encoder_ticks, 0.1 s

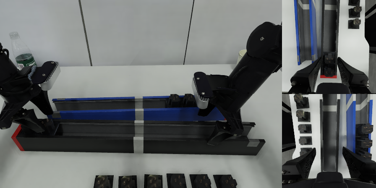R joints 13 103 -63 20 53 -88, 310 -169 79, -1 29 -96, 100 -1 -1, 82. L joints -3 102 -67 -19 60 100, 322 229 93, -2 -29 -96, -100 3 1, 48. Camera 8 -5 435, 76 -1 -65, -1 -100 0
2193,3222,1334,2274,2646,1044,82,2018,3206,1289,1833,2735,3181,48

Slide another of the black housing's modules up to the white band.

2191,3248,1369,2294,2582,1015,82,2018,3222,1303,1825,2707,3194,47
